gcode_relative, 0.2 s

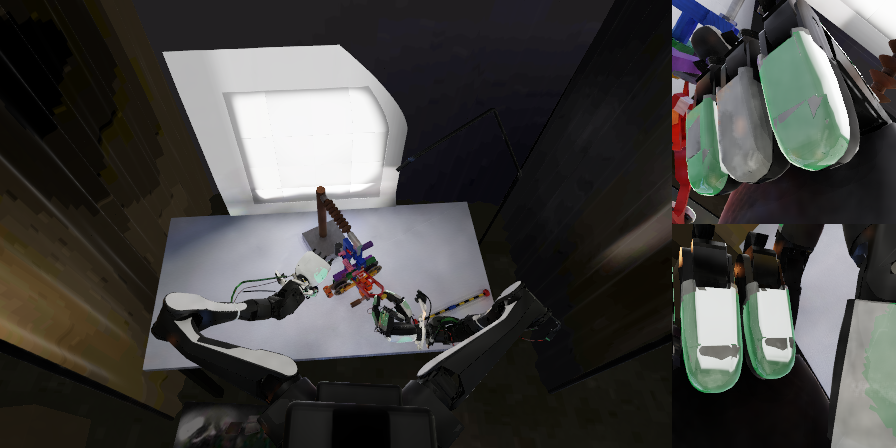R 288 -79 220, 83 50 -25, 52 -85 3, 13, tips 45 96 72, 49 57 76, 24 79 11, 36 79 -5, 51 78 -21. L 373 116 164, 18 -39 -90, 84 -42 35, 57, tips 19 -117 70, 20 -32 73, 16 -78 7, 32 -76 -5, 50 -74 -17. Camera -192 45 1306, 56 2 -83, 3 -100 0

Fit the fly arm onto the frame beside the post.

T1 G91 G1 X-2.4 Y-1.1 Z-3.7 A1.2 B-2.3 C0.0 S0.0
T2 G91 G1 X0.0 Y0.0 Z0.0 A0.0 B0.0 C0.0 S54.5
